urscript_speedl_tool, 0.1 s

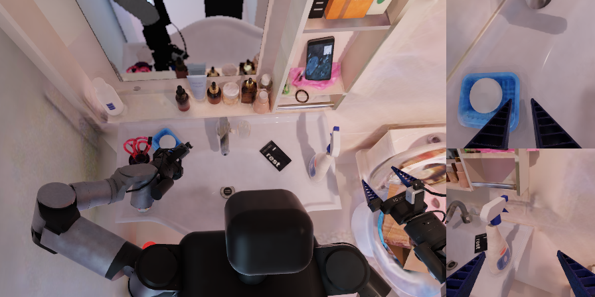R 472 972 260, -39 26 88, 92 1 40, 103. L -166 1172 384, 26 77 59, 66 31 -69, 29. Camera 1214, 0 94 34, 100 0 0

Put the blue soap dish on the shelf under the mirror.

speedl(in_tool([0.000, 0.000, 0.000, 0.00, 0.00, 0.00]), a=5) # right
rq_move(0) # right
speedl(in_tool([-0.021, -0.020, 0.051, 0.00, 0.00, 0.00]), a=5) # left
rq_move(186) # left
